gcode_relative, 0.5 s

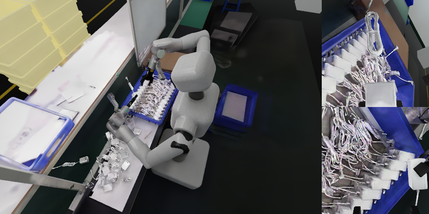R 372 -200 237, 22 46 -86, 56 67 49, 60. L 420 -93 177, 1 -96 -29, -50 -26 83, 35. Camera 8 482 1102, 18 -51 -84, -94 -34 0

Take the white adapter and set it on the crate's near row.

T1 G91 G1 X3.6 Y5.5 Z0.0 A-0.9 B-0.6 C1.5 S59.9
T2 G91 G1 X-24.4 Y-39.5 Z-0.8 A-0.1 B0.6 C-1.1 S0.0
